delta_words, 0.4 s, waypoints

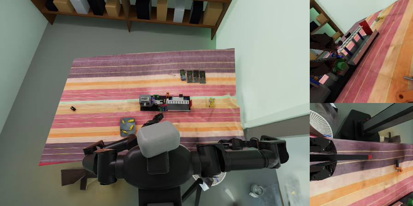R 478 1214 34, -64 77 1, 1 0 100, 16. L 31 1162 266, 48 55 68, -76 65 1, 13. Camera 1286, -1 96 30, 100 2 0

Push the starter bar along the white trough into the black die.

R right 3 up 17 away 1 tipright 1 close 16 L away 1 tipaway 0 close 1
